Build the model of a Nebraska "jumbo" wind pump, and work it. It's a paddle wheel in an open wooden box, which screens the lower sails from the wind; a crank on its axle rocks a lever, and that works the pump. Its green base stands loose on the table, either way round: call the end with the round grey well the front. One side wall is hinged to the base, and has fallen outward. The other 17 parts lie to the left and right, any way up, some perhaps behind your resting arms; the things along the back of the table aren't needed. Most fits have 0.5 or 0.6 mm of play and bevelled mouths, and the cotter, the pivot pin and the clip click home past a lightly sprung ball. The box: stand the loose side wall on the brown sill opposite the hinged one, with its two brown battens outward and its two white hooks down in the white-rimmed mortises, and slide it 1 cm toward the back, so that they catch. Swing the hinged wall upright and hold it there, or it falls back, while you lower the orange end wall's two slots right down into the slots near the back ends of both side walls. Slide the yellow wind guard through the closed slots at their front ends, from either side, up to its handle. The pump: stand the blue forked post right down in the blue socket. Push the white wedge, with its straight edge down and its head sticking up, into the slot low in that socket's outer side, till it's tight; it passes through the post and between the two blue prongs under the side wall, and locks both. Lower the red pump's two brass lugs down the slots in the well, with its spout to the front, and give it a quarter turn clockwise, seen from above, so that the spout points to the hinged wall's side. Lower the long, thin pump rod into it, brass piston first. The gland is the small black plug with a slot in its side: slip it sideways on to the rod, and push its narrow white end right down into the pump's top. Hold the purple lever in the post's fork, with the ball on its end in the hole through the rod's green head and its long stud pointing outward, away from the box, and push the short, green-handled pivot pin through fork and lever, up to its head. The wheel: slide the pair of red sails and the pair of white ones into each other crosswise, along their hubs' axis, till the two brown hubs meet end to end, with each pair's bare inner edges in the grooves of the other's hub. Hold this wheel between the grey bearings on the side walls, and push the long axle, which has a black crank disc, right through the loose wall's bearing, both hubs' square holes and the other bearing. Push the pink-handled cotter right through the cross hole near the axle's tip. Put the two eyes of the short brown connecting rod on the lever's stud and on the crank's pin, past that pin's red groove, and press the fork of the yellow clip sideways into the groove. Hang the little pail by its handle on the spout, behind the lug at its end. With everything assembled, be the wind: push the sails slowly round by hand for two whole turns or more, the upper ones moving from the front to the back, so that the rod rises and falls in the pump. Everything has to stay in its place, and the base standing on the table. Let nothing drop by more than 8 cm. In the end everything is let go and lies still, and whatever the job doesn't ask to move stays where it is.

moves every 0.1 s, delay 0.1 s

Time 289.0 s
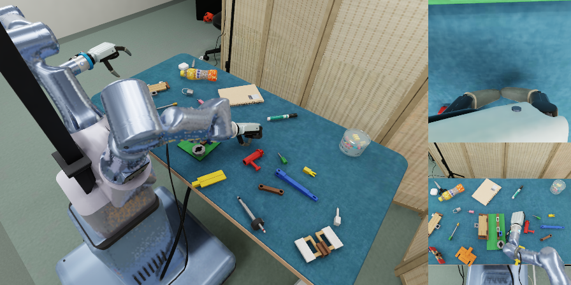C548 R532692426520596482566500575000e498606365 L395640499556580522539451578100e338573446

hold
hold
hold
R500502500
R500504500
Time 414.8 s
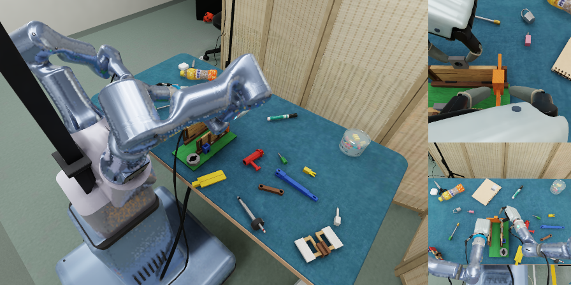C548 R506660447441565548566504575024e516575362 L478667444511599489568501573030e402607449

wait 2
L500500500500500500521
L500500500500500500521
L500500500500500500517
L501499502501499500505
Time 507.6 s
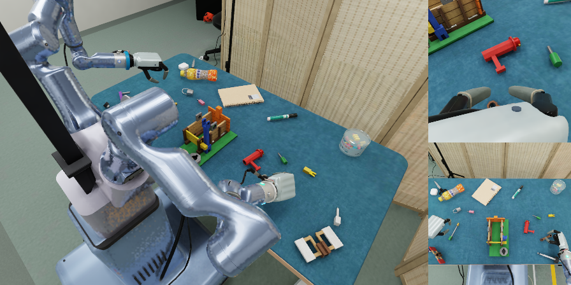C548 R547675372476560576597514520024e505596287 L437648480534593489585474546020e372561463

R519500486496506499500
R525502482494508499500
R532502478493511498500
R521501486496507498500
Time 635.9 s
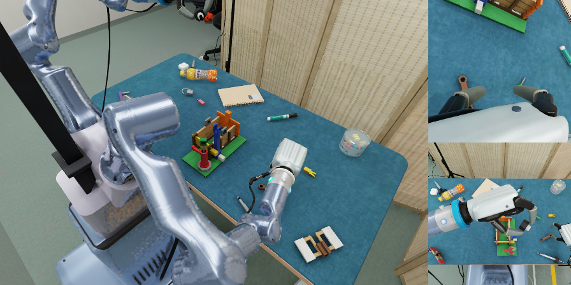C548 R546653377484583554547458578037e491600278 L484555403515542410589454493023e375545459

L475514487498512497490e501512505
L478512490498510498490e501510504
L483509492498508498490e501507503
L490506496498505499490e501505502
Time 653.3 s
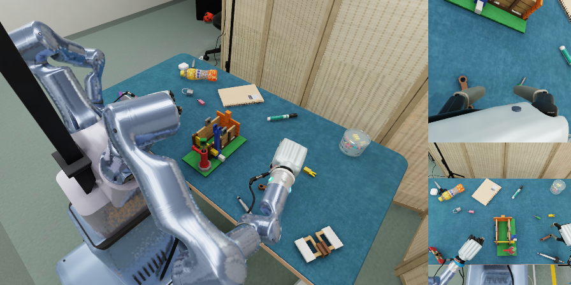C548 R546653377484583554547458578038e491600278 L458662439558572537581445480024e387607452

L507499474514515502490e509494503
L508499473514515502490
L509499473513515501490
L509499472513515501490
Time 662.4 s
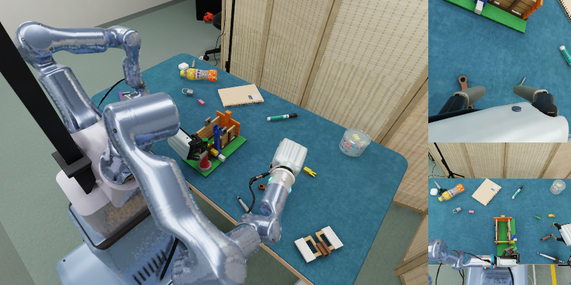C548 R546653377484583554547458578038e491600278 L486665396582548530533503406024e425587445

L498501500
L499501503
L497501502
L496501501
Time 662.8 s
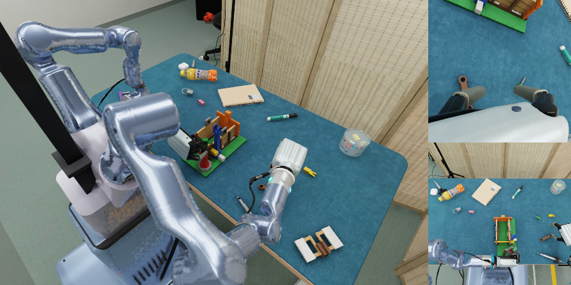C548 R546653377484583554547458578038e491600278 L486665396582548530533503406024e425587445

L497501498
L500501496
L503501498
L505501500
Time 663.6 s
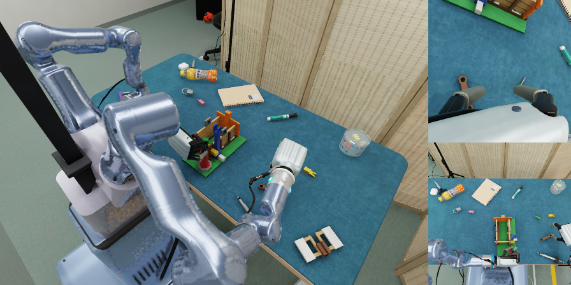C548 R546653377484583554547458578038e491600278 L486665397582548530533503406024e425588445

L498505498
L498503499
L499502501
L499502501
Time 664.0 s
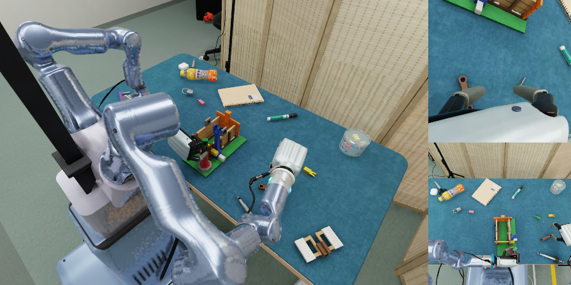C548 R546653377484583554547458578038e491600278 L486666396582548530533502406024e425589445

L499502501
L499502500
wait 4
L500503500
L501506500500499500490
L500505500
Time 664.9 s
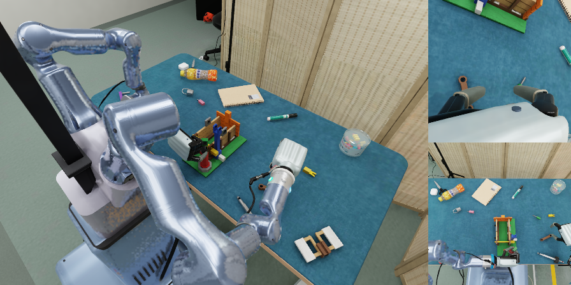C548 R546653377484583554547458578038e491600278 L487666396583547530534501406024e425589445

L499505500
L499505501
L499505501
L498505500
L498505500
L499505500
L499505501
L498505501
L498505500
L498505500
L499505501
L499505501
L498505500
L499503500
L500500500500500500490
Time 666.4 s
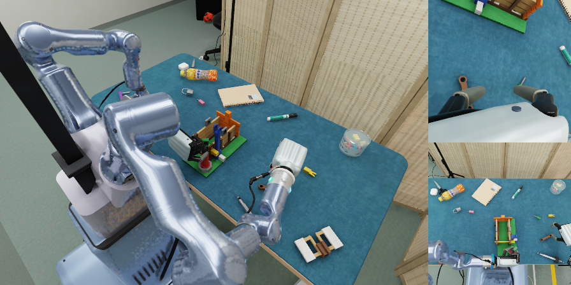C548 R546653377484583554547458578038e491600278 L487666396582547531534501406024e425590445

L500501500500500500520
L500501500500500500520
L500501500500500501516
L500500500500500500505
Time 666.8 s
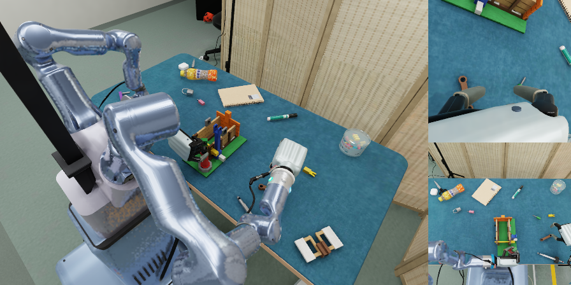C548 R546653377484583554547458578038e491600278 L486667396582548531534501406033e425590445

hold
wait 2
L495497498
L491494497
L490494497
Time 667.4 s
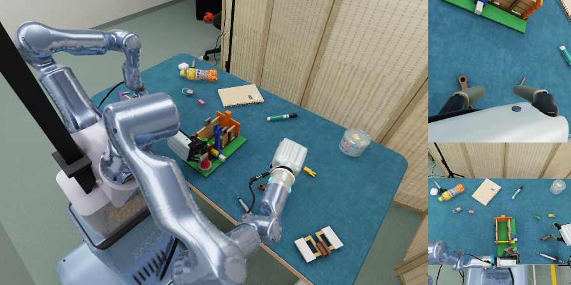C548 R546653377484583554547458578038e491600278 L484665395583547530534501406034e424590445

L495497500
L496498500
L495497500
L493497499
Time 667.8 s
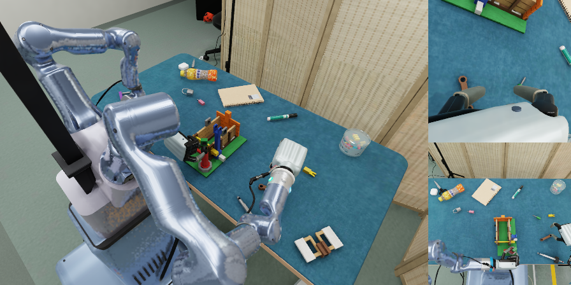C548 R546653377484583554547458578038e491600278 L483664394583547530534501406034e424589446

L493497500
L493497499
L496498500
hold
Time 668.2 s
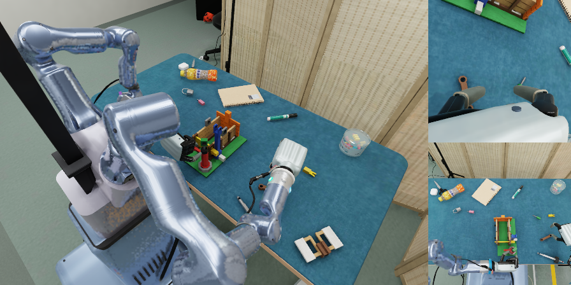C548 R546653377484583554547458578038e491600278 L480663393583547530534501406034e423588447

hold
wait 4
L487502506498496502500
L473503512495492503500
L470505512494491503500
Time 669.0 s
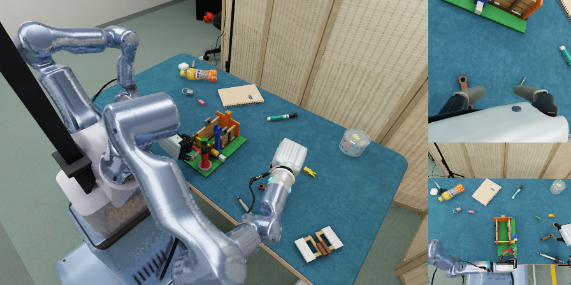C548 R546653377484583554547458578038e491600278 L475663396580550534539500408034e420590449

L470504513494491503500
L468504514493490503500
L466504515493489503500
L479503509496493502500
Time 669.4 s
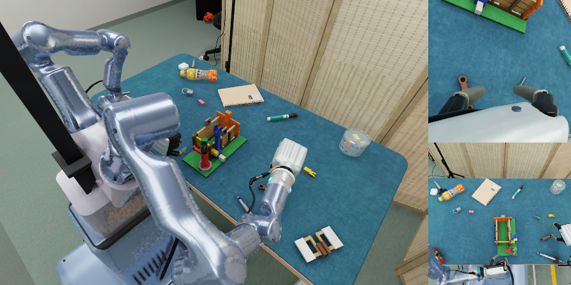C548 R546653377484583554547458578038e491600278 L463665402573556540552494415034e410595453

L479503510495494502500
L474502515494491502500
L468505518494489503500
L480502510496494502500
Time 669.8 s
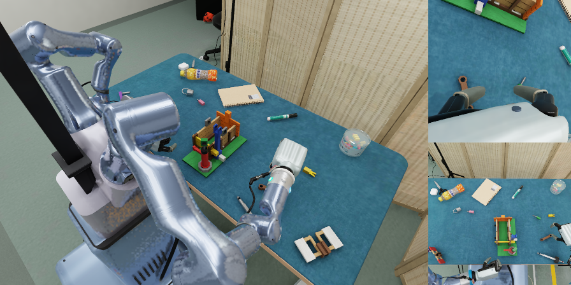C548 R546653377484583554547458578038e491600278 L453667407566561544562490422034e401598455

L480502511496494502500e476503505
L475502516494491502500e469504505
L469505521493489503500
L470505522494489503500
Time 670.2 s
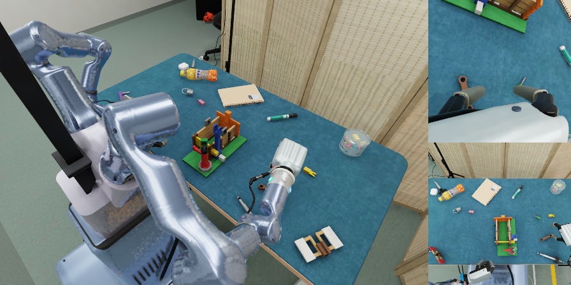C548 R546653377484583554547458578038e491600278 L443668413559567546570486430034e390600456

L470504522494489503500
L471504522494489503500
L471504523494489502500
L472504524494490502500
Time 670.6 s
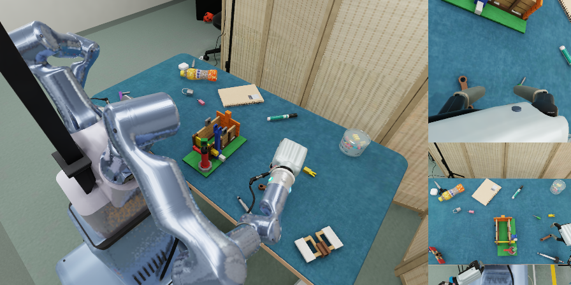C548 R546653377484583554547458578038e491600278 L430670423547574547582483445034e379600457

L472504524494490503500
L473504525494489503500
L473504525494489503500
L474504526495490503500
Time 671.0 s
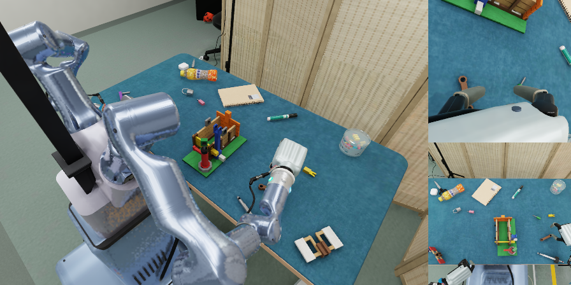C548 R546653377484583554547458578038e491600278 L420671431538580546589482458034e371599456

L475504528495490503496
L475504529495489503500e480489500
L475504529495489503500e480489499
L476504529495490503500
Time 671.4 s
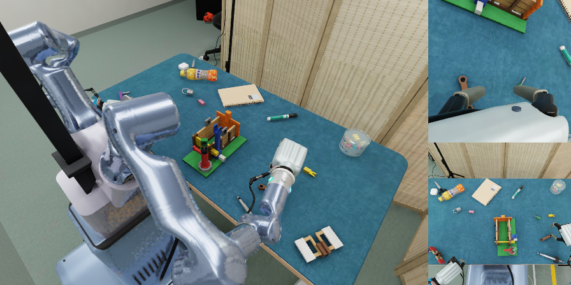C548 R546653377484583554547458578038e491600278 L409673443526587543596483476034e364595456

L477504530495490503500
L477503531495490503500
L486502519498494502500
L487502520498494502500
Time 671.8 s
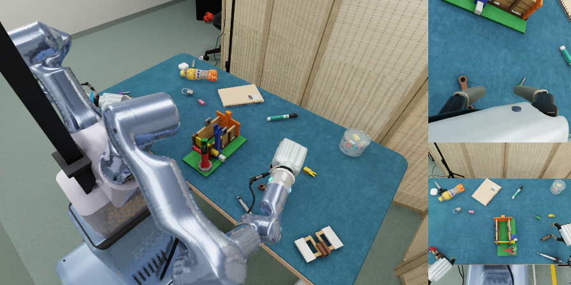C548 R546653377484583554547458578038e491600278 L402675453518590539598485489034e360592456

L484503525494491502500
L479504534495490504500
L487503521498494503500
L488502521498494502500
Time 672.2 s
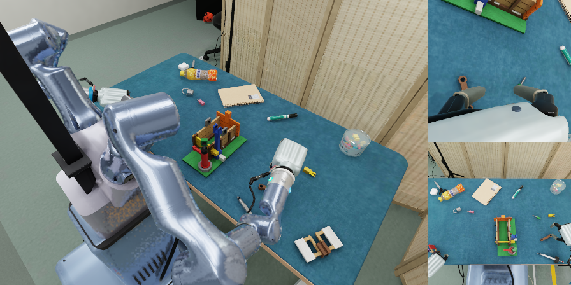C548 R546653377484583554547458578038e491600278 L396676462511593536599488500034e359589457

L486503525495492502500
L481504534496490504500
L488503522497494502500
L490502523497494502500
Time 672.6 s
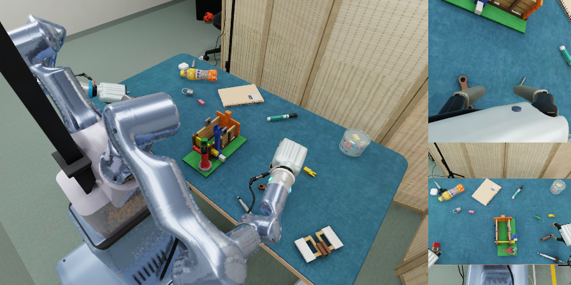C548 R546653377484583554547458578038e491600278 L390677471504595530599492512034e358586457

L487503528495492502500
L485503533496492503500
L491502523498495502500
L494501519499496502500
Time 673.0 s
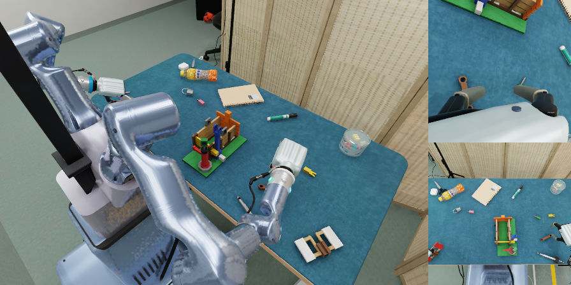C548 R546653377484583554547458578038e491600278 L384679482498597522597496524034e358584458

L495502518498496502500
L495501518498496502500
L496501514498497501500
L497501512499497501500
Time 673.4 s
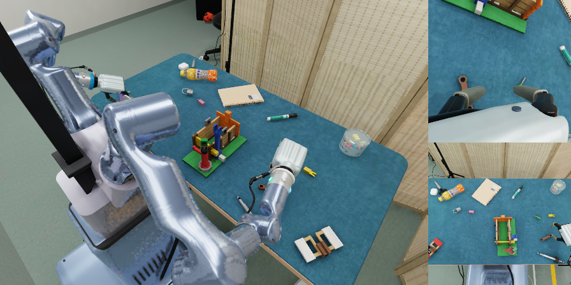C548 R546653377484583554547458578038e491600278 L381679487495598519595499530034e359583458

L498501510
L499500508499498500500
L499500508
L499501508499499501500
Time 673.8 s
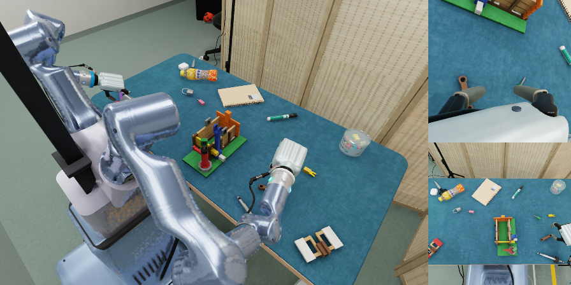C548 R546653377484583554547458578038e491600278 L380679490494598518595500532034e359583458

L498501508499498501500
L500500505
L501500503
L502500501
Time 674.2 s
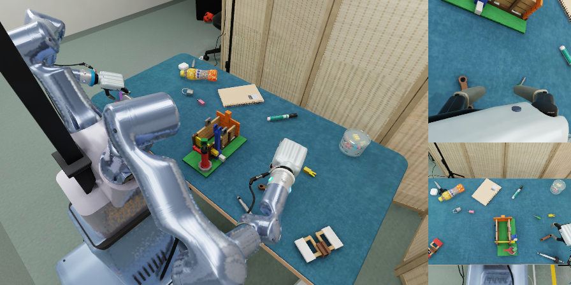C548 R546653377484583554547458578038e491600278 L379680492493598517594501534034e359583458

L502500501
L502500501
L502500501
L502500501
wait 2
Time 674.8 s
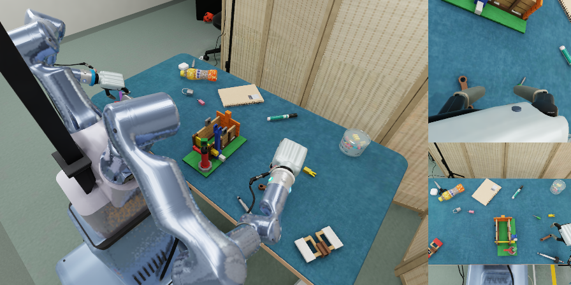C548 R546653377484583554547458578038e491600278 L380680492493598517594501534034e359584458

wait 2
L501510500
L501519500
L499522498
L498515498
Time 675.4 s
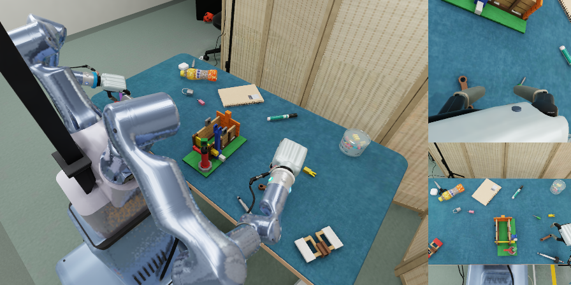C548 R546653377484583554547458578038e491600278 L381686493493598517594501533034e359588457

L498512499
L498510500499500500500
L498510500
L497512499
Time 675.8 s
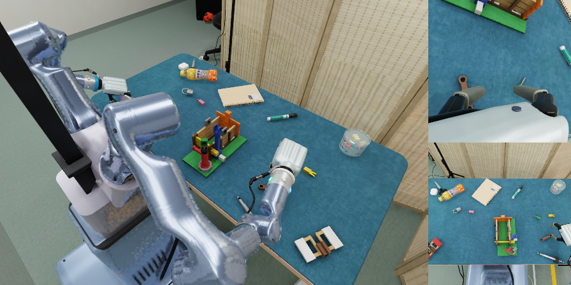C548 R546653377484583554547458578038e491600278 L381687494495598517594499533034e358592455

L496514497
L495517496
L495520496498499502500
L495520496498499503500
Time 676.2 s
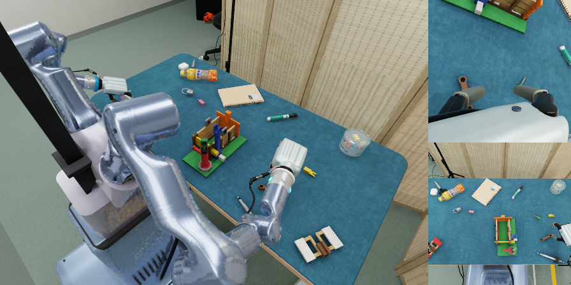C548 R546653377484583554547458578038e491600278 L381687494497598518595497532034e357593454

L495520496498499503500
L495520496497499504500
L495519496498499504500
L495519496497499504500
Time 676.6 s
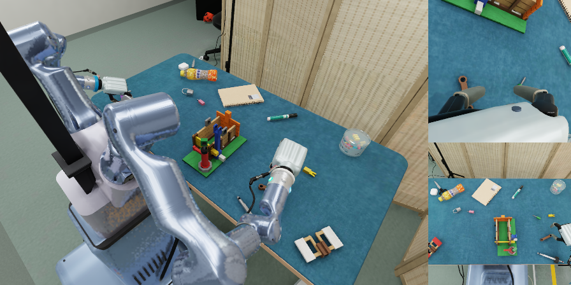C548 R546653377484583554547458578038e491600278 L382687494498598518594496533034e357594454

L500500500500500500500
L500500500500500500500
L497506499
L498502497
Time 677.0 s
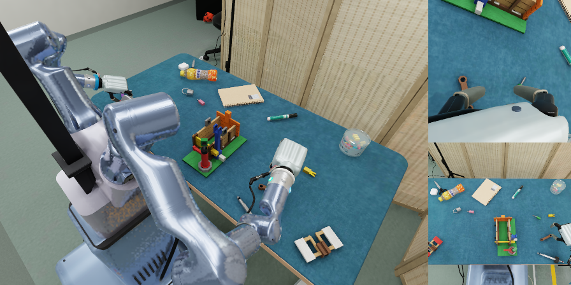C548 R546653377484583554547458578038e491600278 L382687494497598518594497533034e358593454

L499498499e500497501
hold
hold
hold
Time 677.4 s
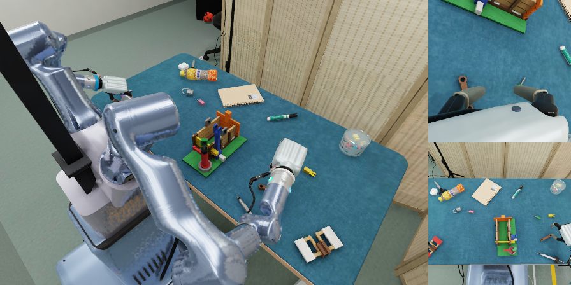C548 R546653377484583554547458578038e491600278 L382687494497598517594497533034e358590456

hold
L499482500
L499464500
L504456508
L507458511
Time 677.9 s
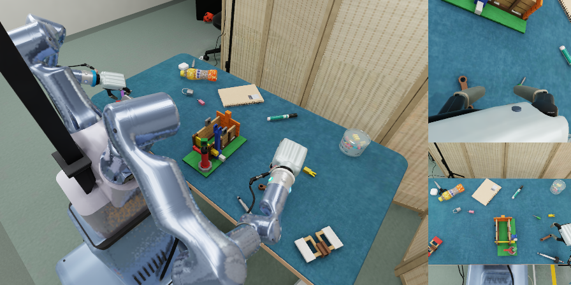C548 R546653377484583554547458578038e491600278 L382674495497599517594497533034e360581459

L513463517
L518466522
L517476521
L512486515
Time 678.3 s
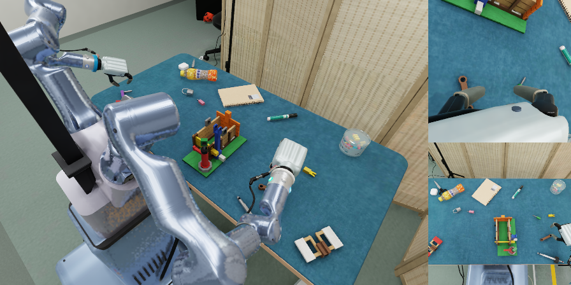C548 R546653377484583554547458578038e491600278 L388663502498598518594496533034e364571462

L508493510
L507494508
L505495507
L504496506
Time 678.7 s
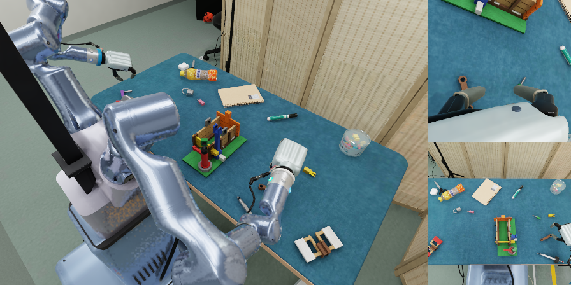C548 R546653377484583554547458578038e491600278 L391661505497598517594497533034e367568463

L503496506
L504495507
L504495507
L503497505
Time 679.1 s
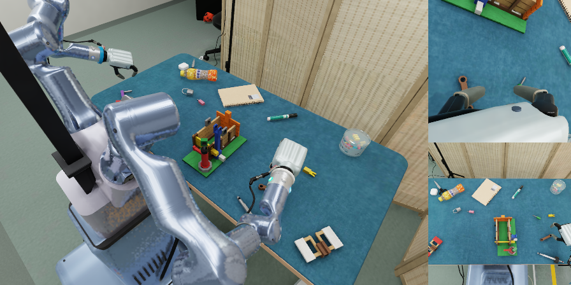C548 R546653377484583554547458578038e491600278 L393659507497598517594497533034e368567463

L501498503
hold
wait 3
Re510490500
Re521480502
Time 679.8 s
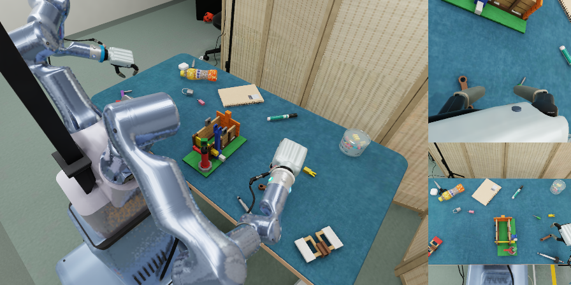C548 R546653377485583553547458578038e493599279 L393659507497598518594497533034e368566463

Re527476505
Re528475508
R500502498e531474512
R501503497e533472517
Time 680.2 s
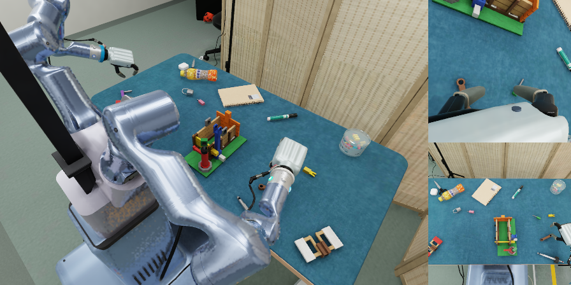C548 R545652379482581556548457577038e501592281 L393659507497598518594497533034e368566463

R504503495497501497500e534472521
R507503493497502497500e535472526
R507502493498502498500e538471533
R510502491497503497500e540471539
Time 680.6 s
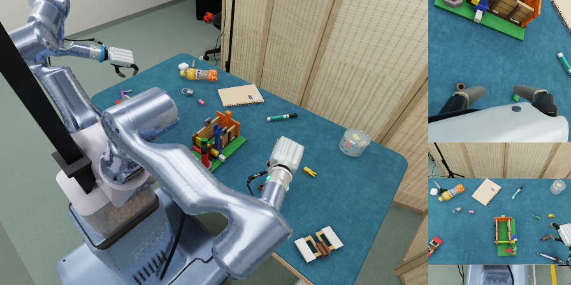C548 R542652380479580556546457578038e509587287 L393659507497598518594497533034e368566463

R514502489496504496500e540472545
R518502486496505495500e538473549
R521502484495505494500
R525502482494506493500
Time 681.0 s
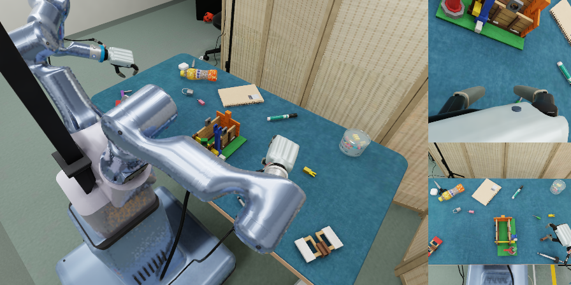C548 R540652381476579557546457578038e515584293 L393659507497598518594497533034e368566463

R525502483494506493500e520482529
R522503484495505494500e520484529
R523501484495505492500
R527500483494506491500
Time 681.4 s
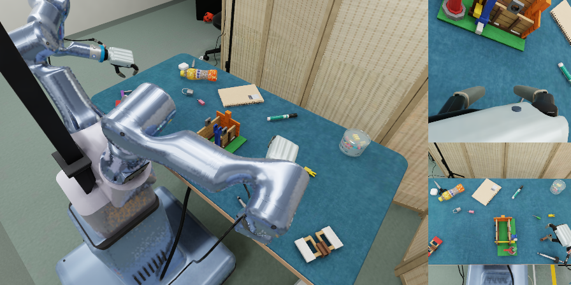C548 R539652382475578557546457578038e518582297 L393659507497598518594497533033e368566463

R527500483494506492500
R527501482494506492500
R527502482493506492500
R527502482493506492500
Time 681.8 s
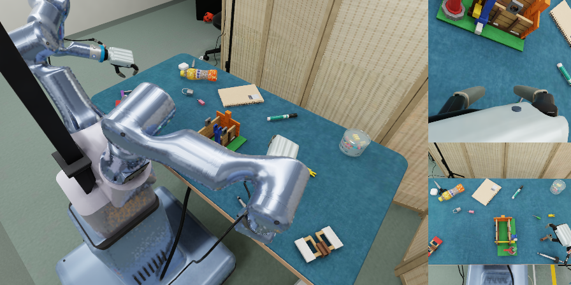C548 R541652381478579557545457578038e519581299 L393659507497598518594497533033e368566463

R520503485495506495500
R514504488497505497500
R509502493498503498500
R506501495
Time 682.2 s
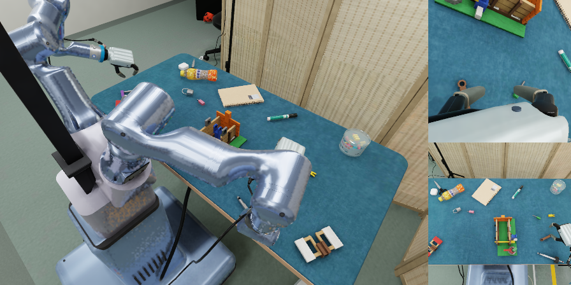C548 R545652378483582555547458578038e520579299 L393659507497598518594497533033e368566463

R504501497
R502501499
hold
hold
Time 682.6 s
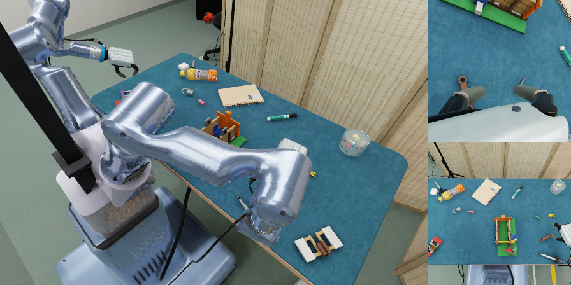C548 R546652377484583554547458578038e520579300 L393659507497598518594497533033e368566463

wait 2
R499494496500493498500
R497489493499485495500
R498489492498482492500
R495492494498481492500
